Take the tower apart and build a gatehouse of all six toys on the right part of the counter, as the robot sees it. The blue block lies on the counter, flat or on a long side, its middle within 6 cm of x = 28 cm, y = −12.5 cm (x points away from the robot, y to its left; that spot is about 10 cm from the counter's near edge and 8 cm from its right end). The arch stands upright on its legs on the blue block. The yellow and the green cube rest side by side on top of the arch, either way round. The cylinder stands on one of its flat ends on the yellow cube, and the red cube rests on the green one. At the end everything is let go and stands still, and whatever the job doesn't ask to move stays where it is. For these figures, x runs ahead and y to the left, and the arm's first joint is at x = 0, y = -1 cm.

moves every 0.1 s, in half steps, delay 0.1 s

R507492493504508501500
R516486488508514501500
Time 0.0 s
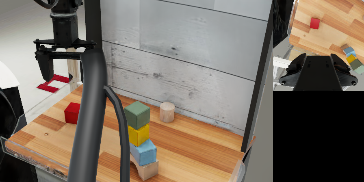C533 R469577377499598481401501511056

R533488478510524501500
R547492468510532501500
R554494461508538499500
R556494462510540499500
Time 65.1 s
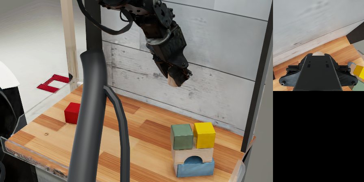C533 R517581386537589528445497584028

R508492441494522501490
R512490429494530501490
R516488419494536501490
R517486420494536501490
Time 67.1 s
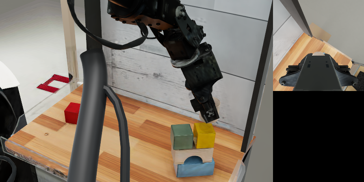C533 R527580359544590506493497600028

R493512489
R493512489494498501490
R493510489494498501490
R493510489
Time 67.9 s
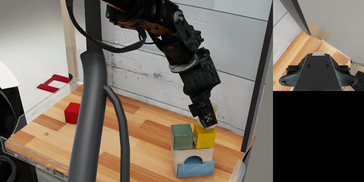C533 R526581358544590504492499600028

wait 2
R498506500
R500510500
R500512500
R500512502
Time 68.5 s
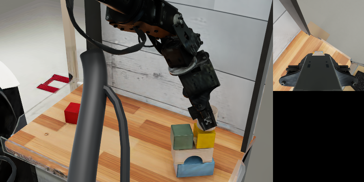C533 R526583357544590504492499600028

R500508502
R500504500
hold
hold
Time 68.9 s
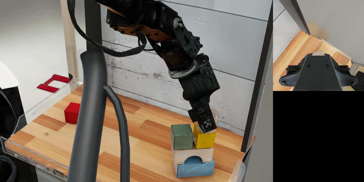C533 R526583357544590504492499600028

R500502502500500500530
R500502502500500500530
R500500500500500500521
hold
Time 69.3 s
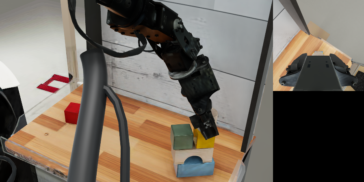C533 R526584357544590504493499600054

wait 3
R502466512505498495500
R505428523510496489500
R499428518507498495500
R494432513504500501500
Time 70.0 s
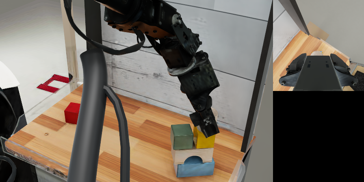C533 R526580357544590503492500600055

R472454528503506507500
R449472543503510510500
R456482540505506509500
R456496540503504508500
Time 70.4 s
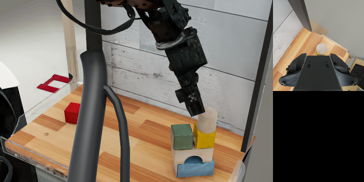C533 R520575360540592500496501600055

R448510541502510512500
R441516548500508514500
R456510538501504510500
R454512538503506510500
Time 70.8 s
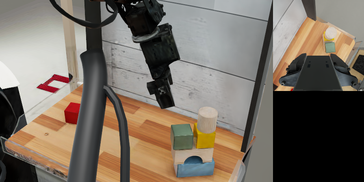C533 R510577366534594499502500600055

R445512545504510513500
R436516550504508515500
R458508538503504508500
R456508536503504508500
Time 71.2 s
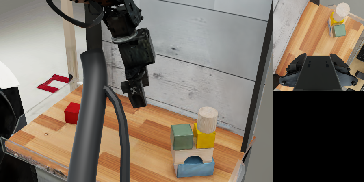C533 R500581372526596498508500600055

R447512543504510513500
R437518548504510515500
R456510536503504510500
R456510536505504511500
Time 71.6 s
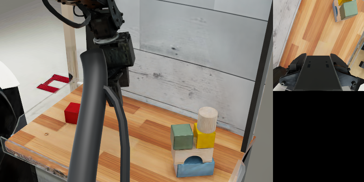C533 R491585378519598498514499599055

R445516543506510513500
R435522547506510513500
R454510536505504509500
R458512537505506509500
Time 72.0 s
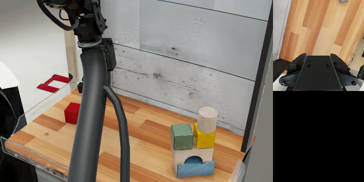C533 R482590383512599497520501598055

R452516540507510511500
R457514534505506511500
R464512529505504509500
R469512530505506509500
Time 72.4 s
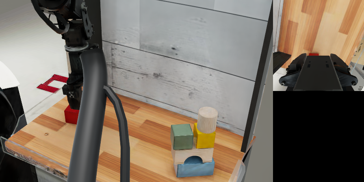C533 R474593387506600497525501597055

R474510525505504507500
R479506523505504505500
R480504523505504505500
R483504522505502505500
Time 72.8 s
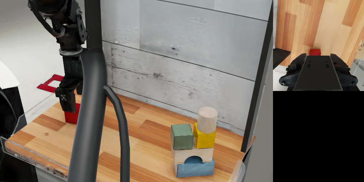C533 R470597389502600497528502596055

R490504517
R494506511504502503500
R495506507
R493508503500502502500
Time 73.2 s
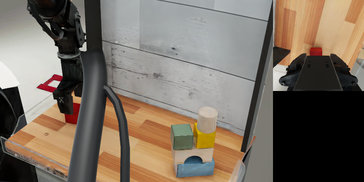C533 R469598390502600498528501596055

R493504503
R493502505
R495498507
R495498509
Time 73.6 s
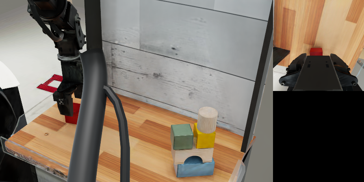C533 R469599390502600498528501596055

R495498509
R495498509
R495498503
R497498504
R499498504
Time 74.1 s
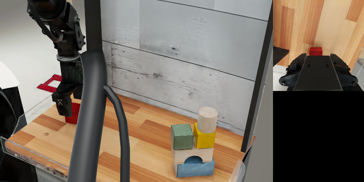C533 R469600390501600498529502596055

hold
R500510498498500500500
R499520496
R499522496496498501500
R499520494
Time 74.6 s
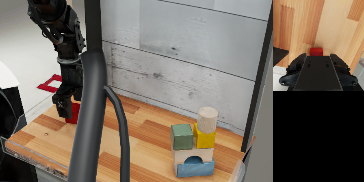C533 R468601390501600498529502596055

R499514494
R500510500502498498500
R501508506506498499500
R501512504
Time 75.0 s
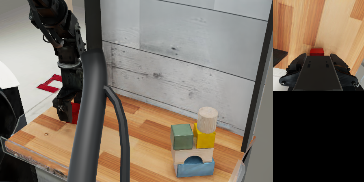C533 R468603391501600499529501596055

R500516498
R501514496
R501508496
R499502496
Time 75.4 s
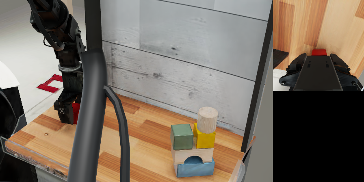C533 R468605392501600500529499596055

R499502494
R501502496
R501502496
hold
hold
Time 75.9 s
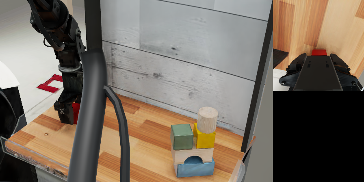C533 R468606392501600500529499596055

hold
R500502498498500500465
R498502498498500500465
R500500498498500500477
R500500500500500500491
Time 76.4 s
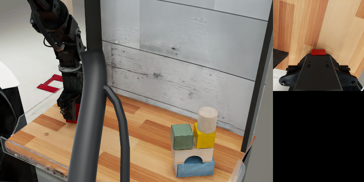C533 R468606392501600500529499596031

R500500500500500500491
R500500500500500500491
R511470508504502499490
R520440517510504497490
R522436503507502497490
R520438489502498498490
R538442473502492498490
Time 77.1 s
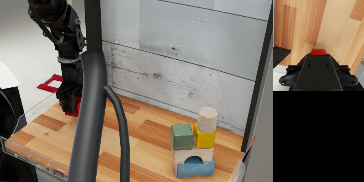C533 R469599391501600500529499596031

R556442462504488499490
R565450453502490498490
R566460451501492496490
R559468454501494496490
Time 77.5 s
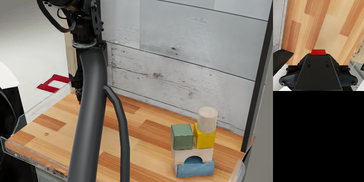C533 R478590385500600503520497598031

R559470454500494498490
R560470450500492498490
R559470452500494498490
R561470454498492498490
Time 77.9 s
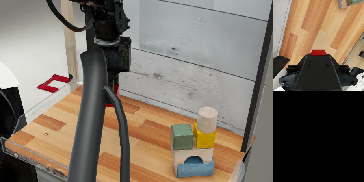C533 R488585377501600503512497599031

R565472453498492498490
R561474458500494498490
R564472459501494496490
R566468459503492496490
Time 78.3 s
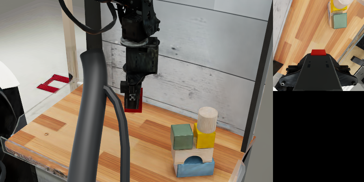C533 R498582368499600501504499600031

R562470464503494494490
R561476470503496494490
R555484471501494496490
R544488478
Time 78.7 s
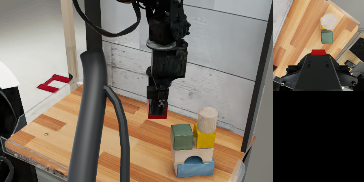C533 R507579361499600501498499600031

R537492481500498498490
R535494483500494498490
R530494486
R523500493
